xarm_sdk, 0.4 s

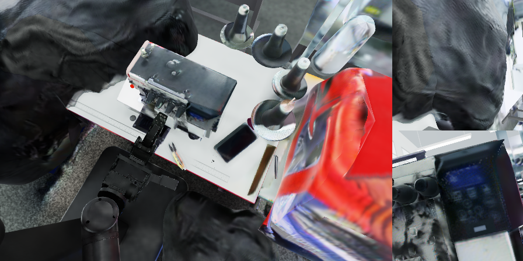R 369 -160 198, 100 0 -1, -1 25 -97, 26. L 363 334 307, 80 -20 -57, -26 -97 -2, 107. Camera 220 -345 783, 26 13 -96, 44 -90 0
right.set_servo_cartesian([368.9, -160.0, 198.0, -90.7, 14.6, -90.3])
right.set_gripper_position(205)
left.set_servo_cartesian([363.5, 334.4, 306.7, -177.6, -55.1, -16.8])
left.set_gripper_position(850)

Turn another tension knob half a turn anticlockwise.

right.set_servo_cartesian([385.1, -165.1, 202.5, -90.4, 18.2, -90.7])
right.set_gripper_position(193)
